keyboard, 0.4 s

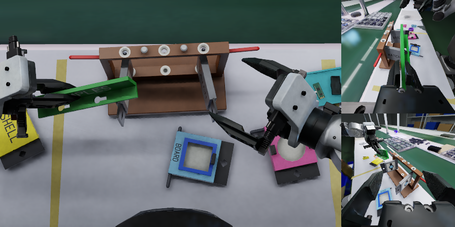R 77 654 179, -82 26 51, 53 0 85, 82. L -146 701 187, 89 44 12, 14 -2 -99, 6. Camera 847, -1 98 22, 100 1 0

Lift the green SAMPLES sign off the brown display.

L> a35 f21 s23 k2 q3 l3 x6
